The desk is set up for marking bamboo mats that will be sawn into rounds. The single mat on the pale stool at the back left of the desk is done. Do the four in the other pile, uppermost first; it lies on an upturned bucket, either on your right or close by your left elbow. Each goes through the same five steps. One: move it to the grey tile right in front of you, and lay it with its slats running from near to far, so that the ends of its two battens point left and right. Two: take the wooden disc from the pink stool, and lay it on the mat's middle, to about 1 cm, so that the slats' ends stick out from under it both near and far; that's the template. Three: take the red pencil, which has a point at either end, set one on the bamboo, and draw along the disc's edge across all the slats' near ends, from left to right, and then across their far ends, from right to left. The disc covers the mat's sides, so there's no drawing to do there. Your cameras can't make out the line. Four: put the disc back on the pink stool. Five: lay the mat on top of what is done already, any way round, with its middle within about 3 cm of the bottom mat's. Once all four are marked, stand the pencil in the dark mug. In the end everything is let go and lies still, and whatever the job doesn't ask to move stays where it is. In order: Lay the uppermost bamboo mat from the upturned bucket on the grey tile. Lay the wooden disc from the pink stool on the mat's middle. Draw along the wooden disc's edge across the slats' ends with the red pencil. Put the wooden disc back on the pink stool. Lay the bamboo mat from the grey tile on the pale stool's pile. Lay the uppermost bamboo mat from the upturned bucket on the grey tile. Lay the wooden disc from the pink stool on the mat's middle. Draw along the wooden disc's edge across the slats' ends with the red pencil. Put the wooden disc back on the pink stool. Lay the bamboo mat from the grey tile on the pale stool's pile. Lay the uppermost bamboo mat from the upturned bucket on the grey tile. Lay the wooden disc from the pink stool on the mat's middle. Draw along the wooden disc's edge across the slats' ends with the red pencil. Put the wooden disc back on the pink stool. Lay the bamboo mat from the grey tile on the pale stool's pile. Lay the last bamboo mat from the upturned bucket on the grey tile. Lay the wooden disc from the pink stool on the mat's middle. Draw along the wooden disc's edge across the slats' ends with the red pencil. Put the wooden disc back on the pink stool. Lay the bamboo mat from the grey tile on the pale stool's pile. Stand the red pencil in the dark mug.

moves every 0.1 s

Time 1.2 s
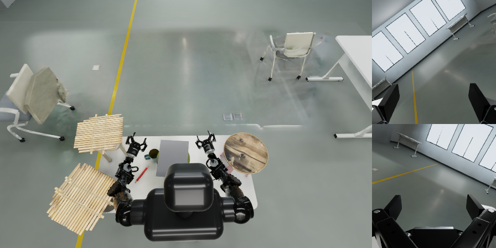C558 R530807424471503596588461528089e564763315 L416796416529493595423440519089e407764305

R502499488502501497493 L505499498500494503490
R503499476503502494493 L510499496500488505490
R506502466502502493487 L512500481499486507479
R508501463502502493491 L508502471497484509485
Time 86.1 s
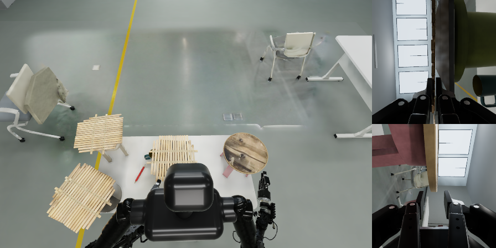C558 R629794344521505598501400505031e578757240 L459782329531506595503400505008e400748235

L500476500503500499493e512487480
L499481498502499498493
L500488499
L500494500
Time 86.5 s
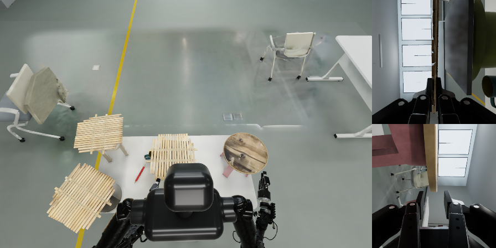C558 R629794344521505598501400505031e578757240 L459777329531503595502400503008e402744231

L500497500
L500497500
L501497501
L501497501
L500498501
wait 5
L491502507501495500493
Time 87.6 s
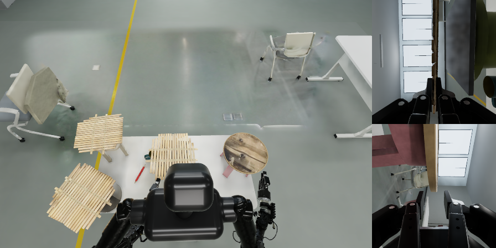C558 R629794344521505598501400505031e578757240 L459776329531503595501400502008e402744231

L482505515503490499493
L475507520503487499493
L473508522503487499493e530516492
L473508522503487499493e533516492
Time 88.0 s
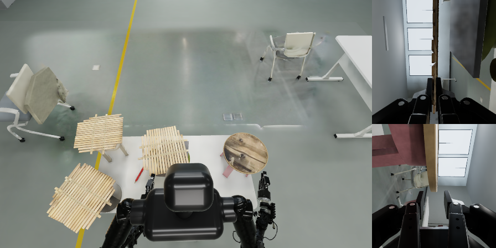C558 R629794344521505598501400505031e578757240 L449778336517498599501400498008e409750230

L472510520501486499493
L472508521501487499493
L471507521501488500493
L471506520501490500493e516515506
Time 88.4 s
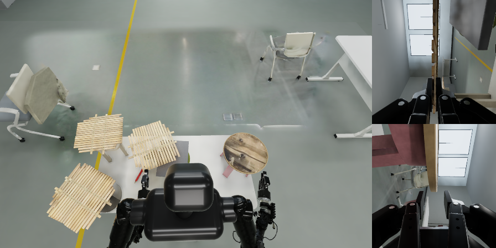C558 R629794344521505598501400505031e578757240 L437781344498496600500400496008e417756231

L470505520501490500493e515514507
L470504519500490500493
L470503519500490500493
L470501518500491500493
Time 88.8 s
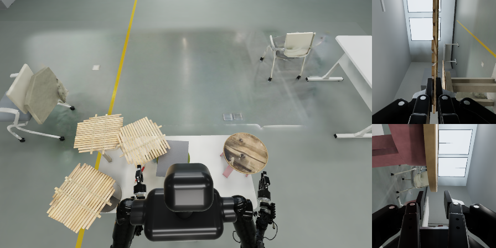C558 R629794344521505598501400505031e578757240 L424782351484495599501400495008e420761234

L469501518500491500494
L468500518500491500493
L469499517500491500493
L469498517500491500493
